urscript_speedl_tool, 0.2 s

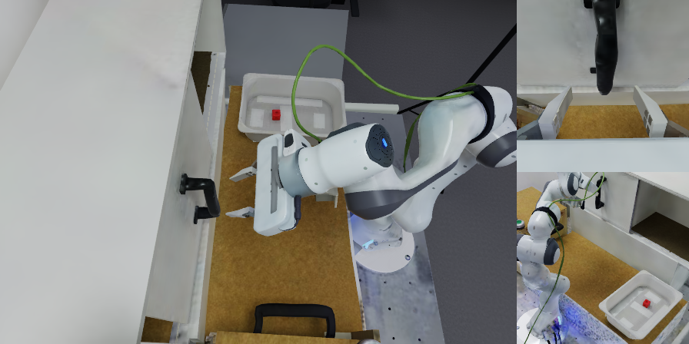R -37 665 280, -72 69 4, 6 -1 100, 79. Camera 1139, 2 89 45, 100 -2 0

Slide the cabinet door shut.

speedl(in_tool([0.000, 0.000, 0.005, 0.00, 0.00, 0.00]), a=5)
rq_move(0)
